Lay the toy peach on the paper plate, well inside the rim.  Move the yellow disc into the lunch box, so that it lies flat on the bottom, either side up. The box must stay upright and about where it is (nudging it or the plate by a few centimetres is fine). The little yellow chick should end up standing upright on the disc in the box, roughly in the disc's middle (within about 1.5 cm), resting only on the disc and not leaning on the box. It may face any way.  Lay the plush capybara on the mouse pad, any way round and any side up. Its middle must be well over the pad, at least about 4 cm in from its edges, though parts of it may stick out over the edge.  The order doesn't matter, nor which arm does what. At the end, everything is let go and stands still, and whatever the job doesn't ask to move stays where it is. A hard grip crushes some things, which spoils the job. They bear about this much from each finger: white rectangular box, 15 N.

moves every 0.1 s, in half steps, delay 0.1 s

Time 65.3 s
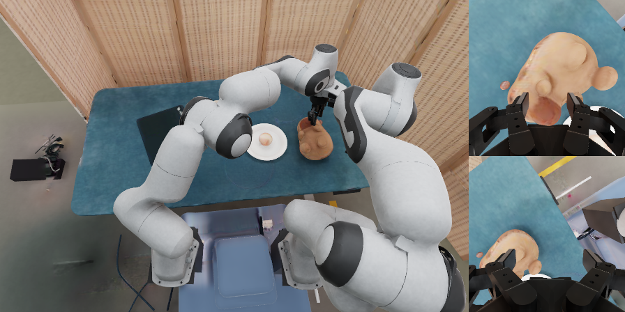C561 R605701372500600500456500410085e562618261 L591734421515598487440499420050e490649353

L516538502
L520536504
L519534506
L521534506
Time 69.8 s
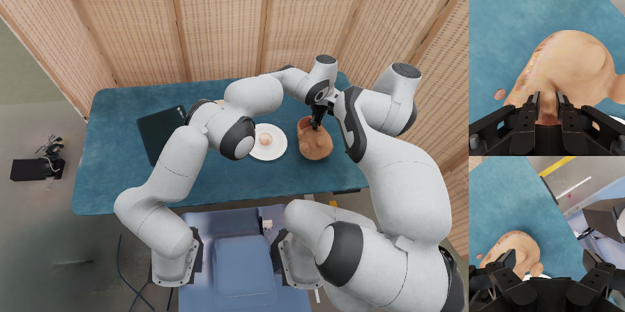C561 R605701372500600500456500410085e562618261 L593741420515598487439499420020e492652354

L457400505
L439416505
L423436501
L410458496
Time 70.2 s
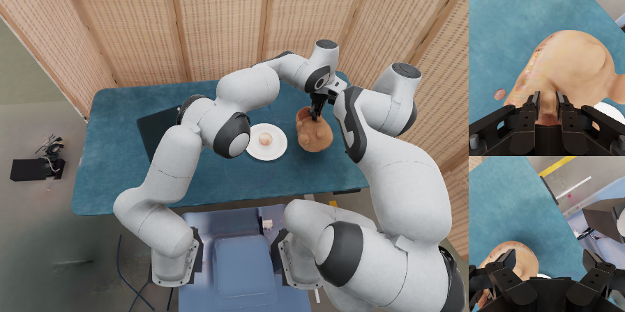C561 R605701372500600500456500410085e562618261 L588727422515598489440500420020e488645352

L405470489
L403480487494500495490
L405482487495500493490
L407488487497500494490
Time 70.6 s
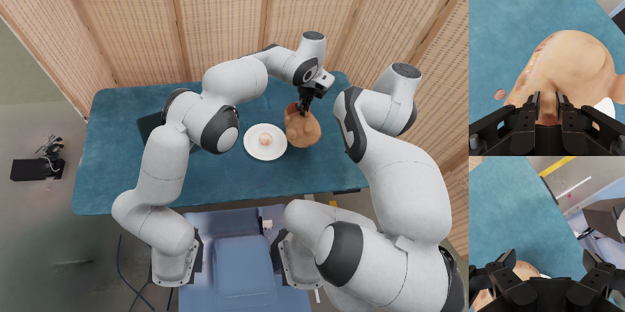C561 R605701372500600500456500410085e562618261 L574722424513598488439498421020e480637349

L409490490499498492490
L411494490499498492490
L410496492499498492490
L410496494499498492490
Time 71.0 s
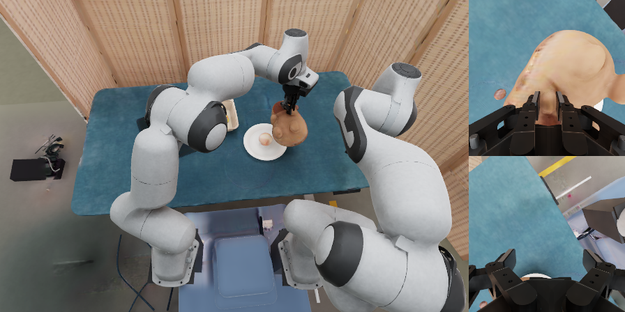C561 R605701372500600500456500410085e562618261 L559721424512598487439498421020e473630346

L410498496499498492490
L410498496501496492490
L410498498501496492490
L410498498501496490490
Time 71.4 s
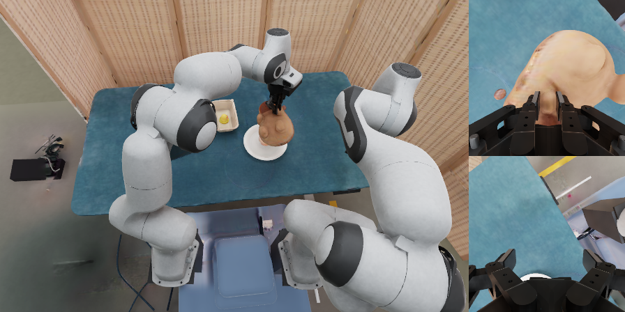C561 R605701372500600500456500410085e562618261 L545722425512598486438497421020e467625342

L410496498501496490490
L409496500503496490490
L409496502503496492490
L409496502503496492490
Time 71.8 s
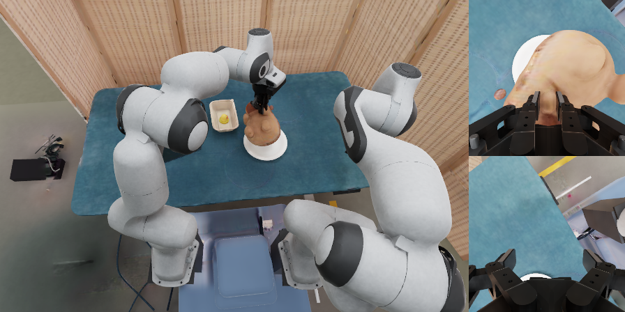C561 R605701372500600500456500410085e562618261 L531722425512598486438496421020e461621339

L411496502503496492490
L413496502503496490490
L413496502503496490490
L413496502503496490490
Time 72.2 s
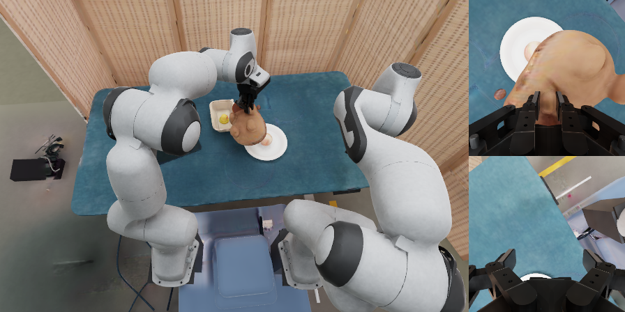C561 R605701372500600500456500410085e562618261 L516723426512598486438496421020e457619335

L413496504503496490490
L413496504503496490490
L415496505503496490490
L415496505503496490490
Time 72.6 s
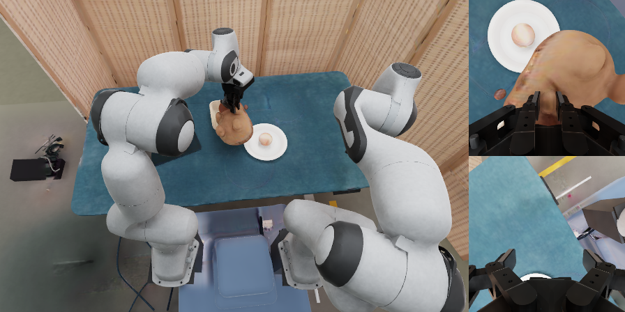C561 R605701372500600500456500410085e562618261 L502724427512598485438496422020e454617332

L415494505505496491490
L417494505505496491490
L417494505505496492490
L417494505503496492490
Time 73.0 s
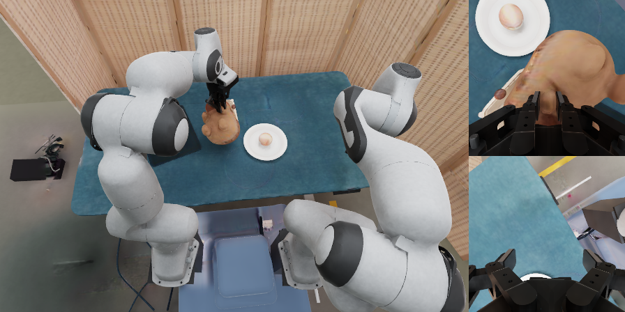C561 R605701372500600500456500410085e562618261 L487724428512598485438496421020e451616330

L417494507503496492490
L415494506503496492490
L413494504503496492490
L413494502503498492490
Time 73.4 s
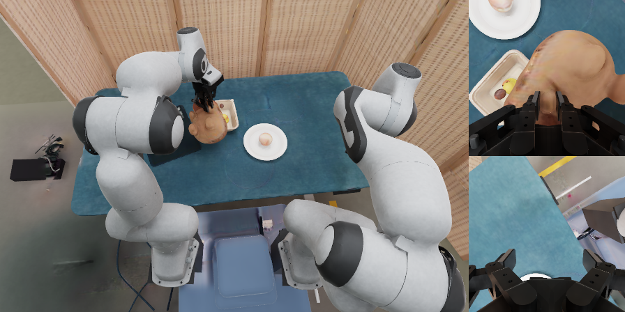C561 R605701372500600500456500410085e562618261 L474725430513598486439497421020e448615330

L413494502503498492490
L413494502503498492490
L413494504503498494490
L415496505503498494490
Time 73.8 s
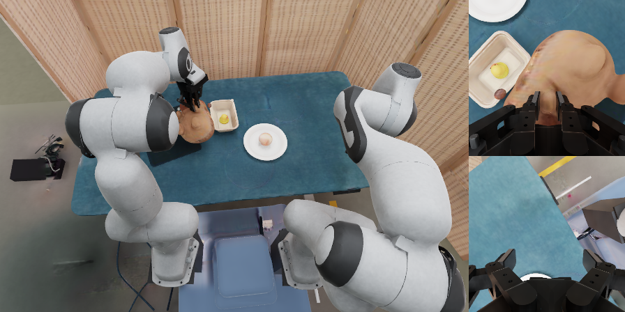C561 R605701372500600500456500410085e562618261 L459725431513598486439497421020e445615330

L415498506503498494490
L413502506503498494490
L412504510
L412512512
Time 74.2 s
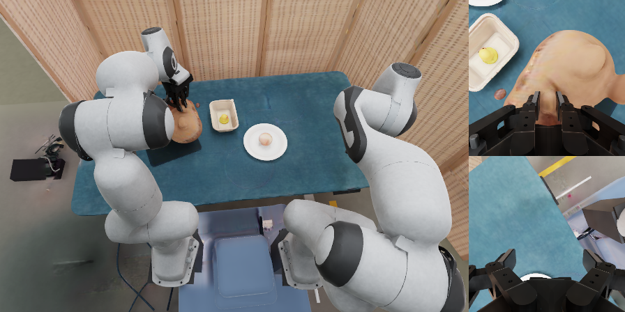C561 R605701372500600500456500410085e562618261 L446726431514598486439498421020e443615330

L412518516
L413528518
L415538523
L439532525
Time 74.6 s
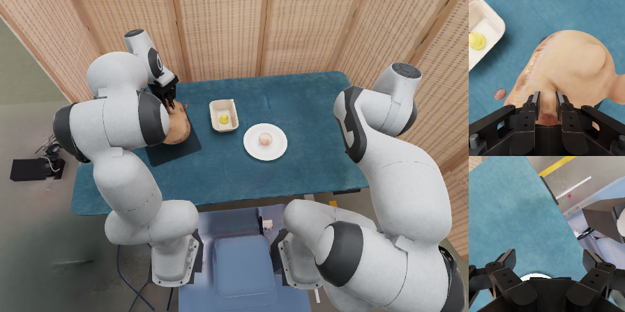C561 R605701372500600500456500410085e562618261 L432727430515598486439499421020e440615330

L448540530
L458544534
L462546536
L470536533
